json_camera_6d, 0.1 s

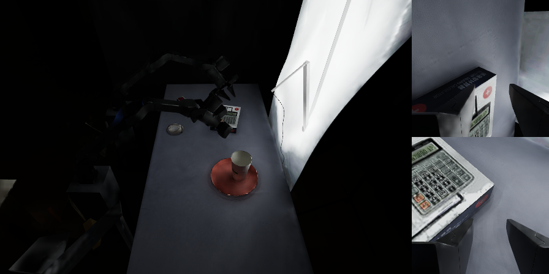R 92 -43 1181, 63 30 72, 52 52 -68, 32. L 141 -221 1338, 63 74 23, 69 -41 -60, 34. Camera 849, -1 -72 -69
{"right": {"position": [0.092, -0.043, 1.181], "rotation": [0.577, -0.800, -0.167, 0.523, 0.518, -0.676], "gripper": 0.032}, "left": {"position": [0.141, -0.221, 1.338], "rotation": [0.351, -0.535, 0.769, 0.690, -0.408, -0.598], "gripper": 0.034}}

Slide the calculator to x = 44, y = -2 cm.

{"right": {"position": [0.088, -0.043, 1.189], "rotation": [0.580, -0.797, -0.171, 0.518, 0.522, -0.678], "gripper": 0.023}, "left": {"position": [0.141, -0.207, 1.345], "rotation": [0.343, -0.522, 0.781, 0.725, -0.382, -0.573], "gripper": 0.024}}
